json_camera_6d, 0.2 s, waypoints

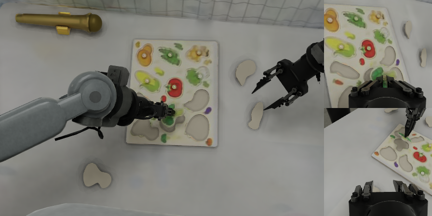R 240 -21 1039, -52 47 72, -54 -83 15, 49. L 23 10 1070, 56 8 83, 82 14 -56, 10. Camera 1086, 0 -31 -95
{"right": {"position": [0.240, -0.021, 1.039], "rotation": [-0.661, 0.315, -0.682, -0.543, -0.827, 0.145], "gripper": 0.049}, "left": {"position": [0.023, 0.010, 1.070], "rotation": [0.161, -0.987, -0.008, 0.815, 0.137, -0.563], "gripper": 0.010}}

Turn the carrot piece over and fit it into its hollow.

{"right": {"position": [0.243, -0.017, 1.047], "rotation": [-0.633, 0.460, -0.622, -0.651, -0.751, 0.108], "gripper": 0.047}, "left": {"position": [0.029, 0.014, 1.075], "rotation": [0.212, -0.977, 0.024, 0.876, 0.179, -0.448], "gripper": 0.000}}
